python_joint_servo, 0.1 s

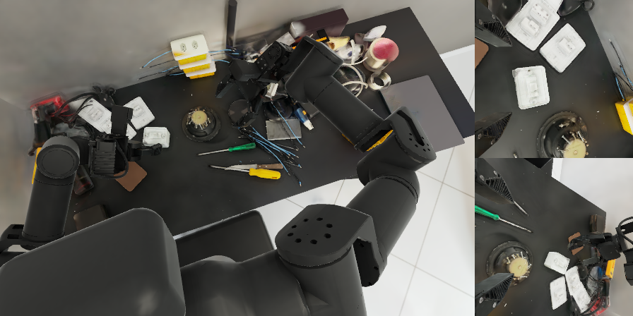R joints -32 -58 37 -91 -19 4 79, 426 -202 182, -12 70 -70, 98 17 1, 105. L joints -29 22 -32 -102 83 82 56, 447 73 79, 39 -18 -90, -47 -88 -3, 102. Camera 105 -143 887, 24 -8 -97, -31 -95 0
right.servo_j([-0.559, -1.011, 0.653, -1.592, -0.324, 0.070, 1.378])
right.gripper.move(0.105)
left.servo_j([-0.505, 0.376, -0.563, -1.777, 1.448, 1.435, 0.970])
left.gripper.move(0.102)

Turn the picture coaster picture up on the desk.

right.gripper.move(0.104)
left.servo_j([-0.718, 0.486, -0.738, -1.676, 1.636, 1.567, 0.923])
